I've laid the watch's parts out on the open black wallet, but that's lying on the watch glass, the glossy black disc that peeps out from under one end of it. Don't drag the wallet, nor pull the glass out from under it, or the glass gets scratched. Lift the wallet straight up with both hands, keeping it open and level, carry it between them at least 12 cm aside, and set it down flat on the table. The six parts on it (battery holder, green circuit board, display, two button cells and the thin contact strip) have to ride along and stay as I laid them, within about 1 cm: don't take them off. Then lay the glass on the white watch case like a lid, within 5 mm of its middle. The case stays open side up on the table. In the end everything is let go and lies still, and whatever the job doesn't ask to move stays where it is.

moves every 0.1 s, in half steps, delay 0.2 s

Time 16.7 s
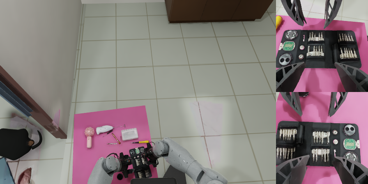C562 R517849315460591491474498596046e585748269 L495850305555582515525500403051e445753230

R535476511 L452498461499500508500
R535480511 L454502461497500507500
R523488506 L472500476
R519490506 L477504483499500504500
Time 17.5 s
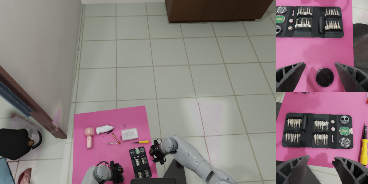C562 R527842318460591491474498597046e593744268 L480851292548587512525500403051e437748220

R511494504 L489504492
R511494504 L489504494
R511494504 L489506494500498502500
R509496504 L489506492
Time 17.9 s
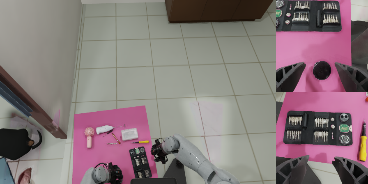C562 R529841318461591491474498597046e595743268 L477852290547587512524500403051e436747219

R509496504 L491504492
R507496503 L491504494500500502500
R507496503 L494502497
R504498501
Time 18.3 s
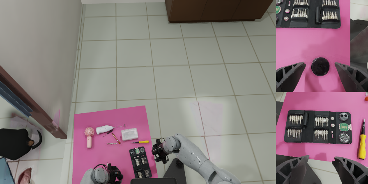C562 R530840319461591491474498597046e596743268 L476853289546588512525500403051e436747219

R504498501
R504498503
R504498501
hold
hold
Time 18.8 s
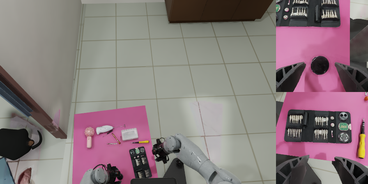C562 R531840319461591491474498597046e596743268 L475853289546588512525500403051e436747219

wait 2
L500512500
L498520500
L500522500
L502516502
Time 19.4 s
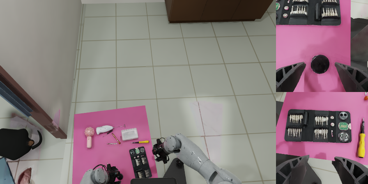C562 R531840319461592492474498597046e596743268 L475855289545588512525500403051e436747219

L504514501
L504512501
L502512500
L502510500
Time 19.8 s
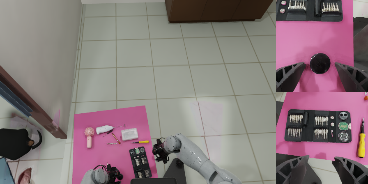C562 R531840319461592492474498597046e596743268 L475858289545588512525500403051e437748221

L502508500
L504506501
L502504500
L504502501
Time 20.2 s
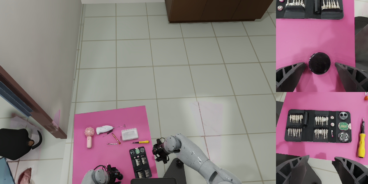C562 R531840319461592492474498597046e596743268 L474860289545588512525500403051e437749222

L502502500
L502502500
hold
hold
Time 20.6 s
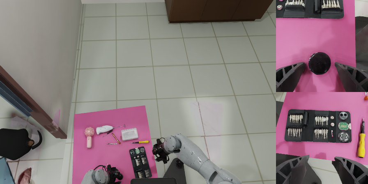C562 R531840319461592492474498597046e596743268 L475860289545588512525500403051e438749222

hold
hold
L502502500498500500478
L502502500498500500478
L498498500500500500488
